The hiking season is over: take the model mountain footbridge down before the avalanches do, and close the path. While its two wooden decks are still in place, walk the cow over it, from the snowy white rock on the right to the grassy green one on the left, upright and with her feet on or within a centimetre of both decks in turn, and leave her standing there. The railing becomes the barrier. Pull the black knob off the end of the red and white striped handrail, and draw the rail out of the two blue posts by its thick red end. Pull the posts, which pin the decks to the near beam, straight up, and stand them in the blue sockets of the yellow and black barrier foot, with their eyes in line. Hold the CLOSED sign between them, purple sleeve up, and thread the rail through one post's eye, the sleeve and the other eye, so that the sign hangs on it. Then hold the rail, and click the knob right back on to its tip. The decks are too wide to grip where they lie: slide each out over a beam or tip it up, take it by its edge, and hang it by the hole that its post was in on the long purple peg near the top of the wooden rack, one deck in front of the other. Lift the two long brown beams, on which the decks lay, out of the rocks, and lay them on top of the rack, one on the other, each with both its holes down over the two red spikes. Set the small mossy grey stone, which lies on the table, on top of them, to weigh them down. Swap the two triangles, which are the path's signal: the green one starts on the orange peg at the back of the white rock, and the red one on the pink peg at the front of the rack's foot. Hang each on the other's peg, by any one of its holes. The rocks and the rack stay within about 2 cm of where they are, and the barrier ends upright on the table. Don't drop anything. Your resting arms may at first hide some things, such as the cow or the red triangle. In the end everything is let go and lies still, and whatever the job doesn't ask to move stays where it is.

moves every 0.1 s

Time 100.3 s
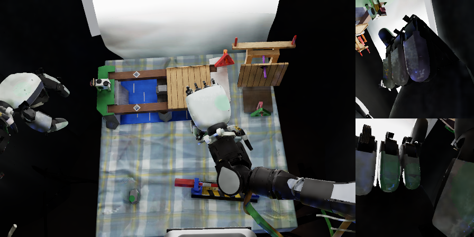C569 R498706332433569528512547413040 L420688328574567504501492600056

R491505497
R495503499
R497501500
hold
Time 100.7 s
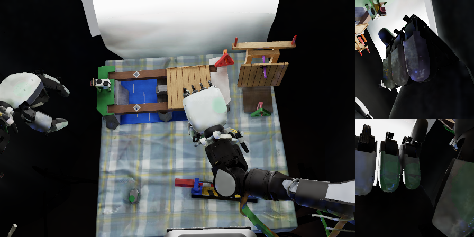C569 R497707331433568529512548413040 L420688328574567504501492600056

hold
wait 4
R500507500
R499513499500499500500
R499518499
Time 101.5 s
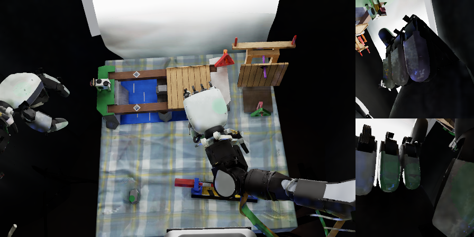C569 R497708332433568529511549413040 L420688328574567504501492600056

R499519499
R501512494
R503506487
R504506482
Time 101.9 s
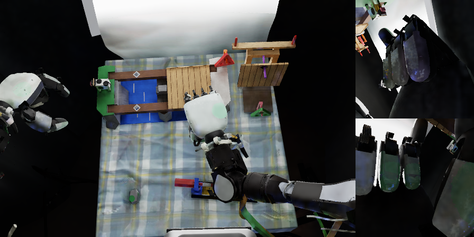C569 R497711330433567531511550414041 L420688328574567504501492600056

R502506481
R501506486
R500497494
R499488500
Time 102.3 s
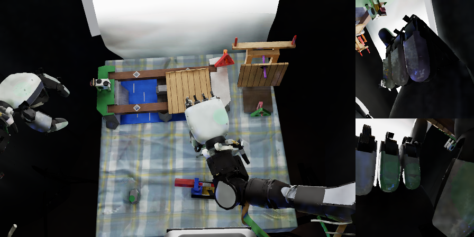C569 R497711327433568530511549413041 L420688328574567504501492600056

R498490500
R499494500
hold
hold
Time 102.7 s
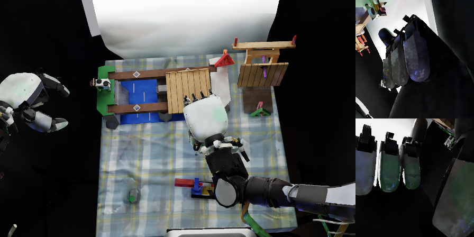C569 R497709327433568529512548413041 L420688328574567504501492600056

hold
hold
R504502506503500499500
R509504512505501499500
R514506517506502498500
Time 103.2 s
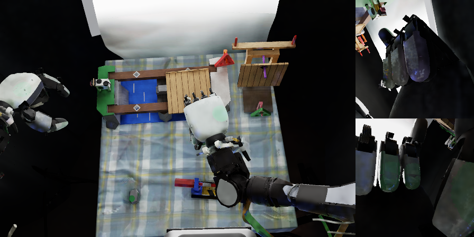C569 R498709329433568531513552415041 L420688328574567504501492600056

R517506520507503498500
R514505517506503498500
R511504514504502498500
R505503509503501499500
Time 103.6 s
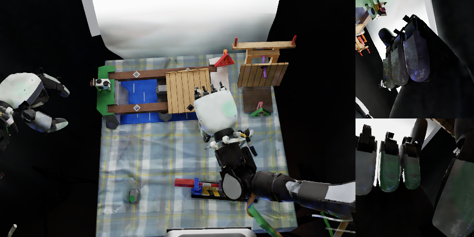C569 R504710335436567538512558419041 L420688328574567504501492600056

R504502507
R502503503501500500460
R501502502501500500460
R501501501500501500473
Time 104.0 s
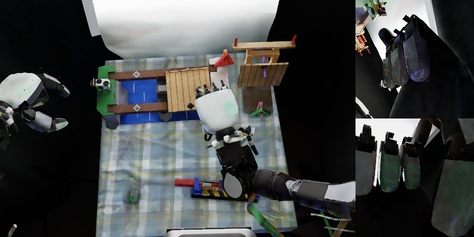C569 R505710336437566541511560421018 L420688328574567504501492600056

R501503500499501500486
R500504499499500500486
R500504499498500500486
R501504499
R500504499
R500504499
R500503499
R500503499
R500503499
R500502499
R500502500
R500502499
R501502499
R500502499
R500502499
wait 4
R501487502
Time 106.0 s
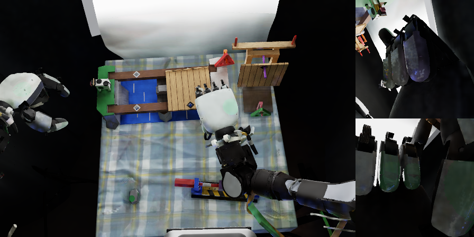C569 R505710337437566541511560421017 L420688328574567504501492600056

R501473505
R500464511
R498457515504500500490
R498453522506500501490
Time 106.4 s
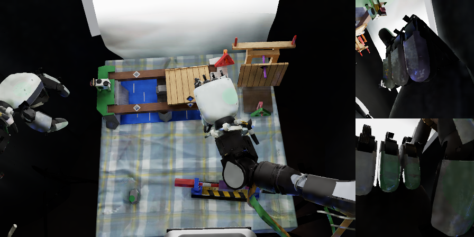C569 R504703339438569536512554417012 L420688328574567504501492600056

R498454526506500502490
R499456526506501501494
R501458524505501501500
R501453517506501501500
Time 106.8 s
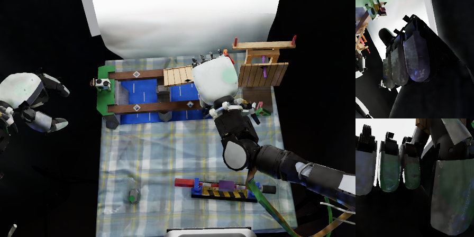C569 R504694345437569535513553416004 L420688328574567504501492600056

R502447511507501501500
R502458507507502502500
R502472506507502502500
R503481506506502501500
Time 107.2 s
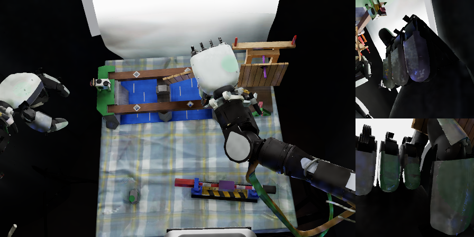C569 R503685346436569535513554417000 L420688328574567504501492600056

R503483505506501501500
R503482506506501500500
R503482506506502500500
R502486505505502501500
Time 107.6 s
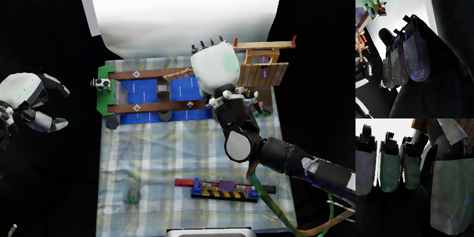C569 R504682347437568538512556418000 L420688328574567504501492600056

R501492502503501501500
R501496501
R500498501
hold
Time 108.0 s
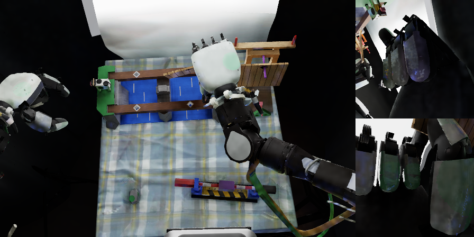C569 R504681348437567539512558419000 L420688328574567504501492600056

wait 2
R502491489501498501500
R503483478501496503500
R507471463501494505500
R511463453502494507500
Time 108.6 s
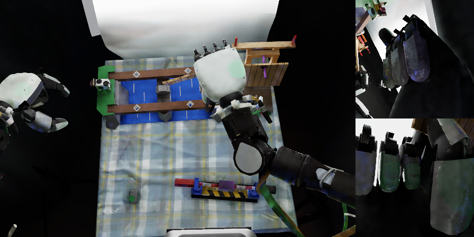C569 R504673338431563536514559421000 L420688328574567504501492600056

R525469456500497507500
R537479463498500506500
R556494476495506504500
R569504485493510503500
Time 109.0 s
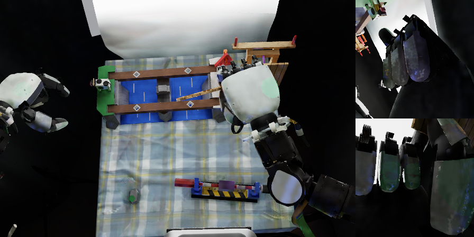C569 R517666325426558534508558419000 L420688328574567504501492600056

R575508489492513502500
R577509490492514501500
R566513498492513500500
R558518507492512498500
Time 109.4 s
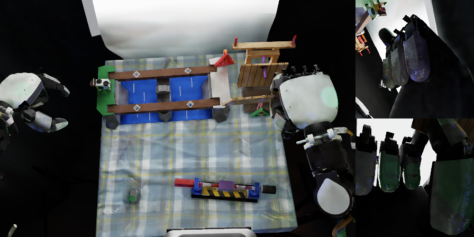C569 R543670322430560539492548413000 L420688328574567504501492600056

R536529526493508496500
R520538541494505494500
R506543542494503495500
R499544537493501496500
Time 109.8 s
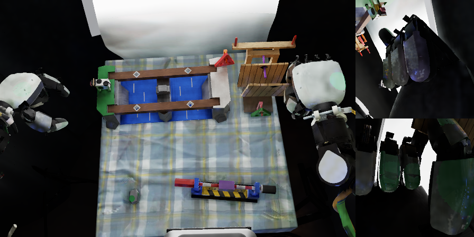C569 R552684335437567539488541410000 L420688328574567504501492600056

R497542524493500497500
R497538514492500499500
R498527510494500499500
R499517511496500499500
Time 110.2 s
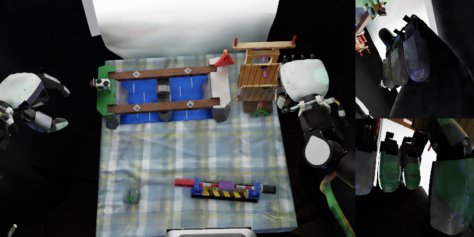C569 R550697340438571532489533406000 L420688328574567504501492600056

R500507511
R500504510498500500500
R500501506
R500500503
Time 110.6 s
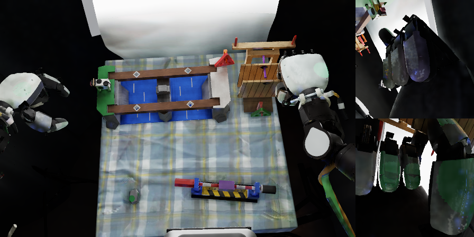C569 R551697343438572531489532406000 L420688328574567504501492600056

hold
hold
hold
hold
R501501502
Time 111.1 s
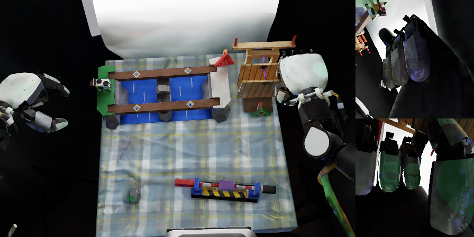C569 R551697343438572531489531406000 L420688328574567504501492600056

R501501504500502500500
R501501505
R499500506
R499500506
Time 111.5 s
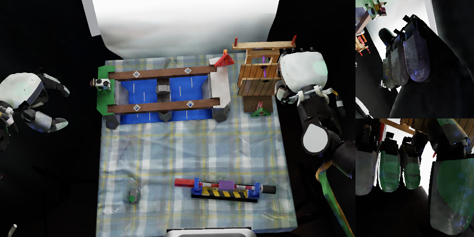C569 R551698345438572532487531406000 L420688328574567504501492600056

R499500506500499499500
R499500506
R499500506
R500500504
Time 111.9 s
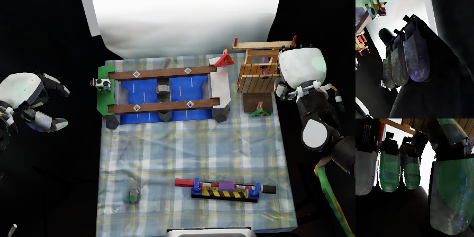C569 R551698347439572532488531406000 L420688328574567504501492600056

hold
hold
hold
R500501505
R499502509
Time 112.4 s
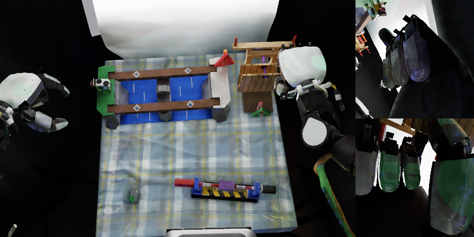C569 R551698348439573532488531406000 L420688328574567504501492600056

R500502507
R500503503500501501500
R500503501500501501522
R500502500500500500522
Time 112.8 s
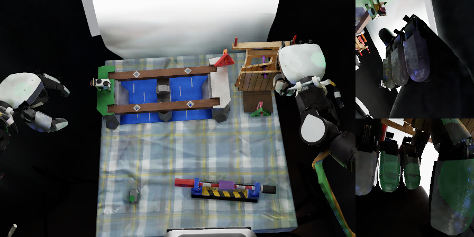C569 R551698350438572533487532406003 L420688328574567504501492600056

R501502499500500499518
R501502499500500500511
R500502499499500500508
R500502499499500500506
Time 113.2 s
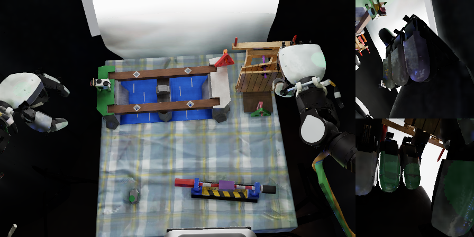C569 R551698350439572533487532406016 L420688328574567504501492600056

R500500500500500500505
R500500500500500500505
R500500500500500500505
R504489499
R508478498
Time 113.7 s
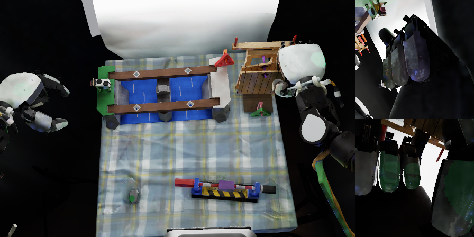C569 R551697350439573532488531406016 L420688328574567504501492600056

R504471497500500501506
R501471497500499501506
R473482495498496501512
R450491494496493500511
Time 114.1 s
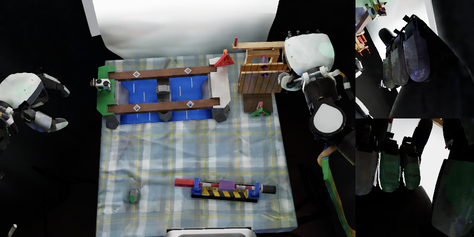C569 R550688349441575531489530405020 L420688328574567504501492600056

R428496493494489499517
R420497493494487498515
R424502499494488496514
R430508505493490494511
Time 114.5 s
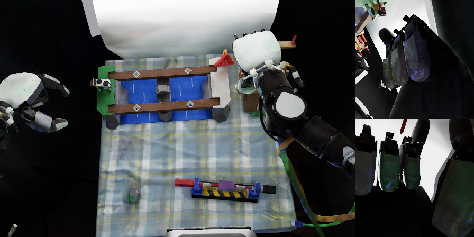C569 R524689348443581514505521402032 L420688328574567504501492600056

R438516513493494493508
R441521518493496492507
R442525519492498491506
R442527519492499491505
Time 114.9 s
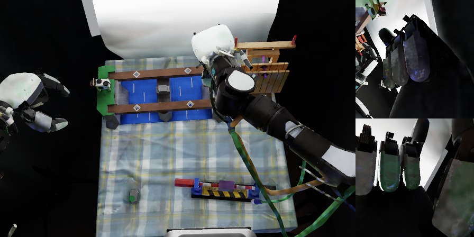C569 R506697356453588503511509401035 L420688328574567504501492600056

R448523516493501492505
R455519513494503493500
R466514509496504495500
R475510506497504497500
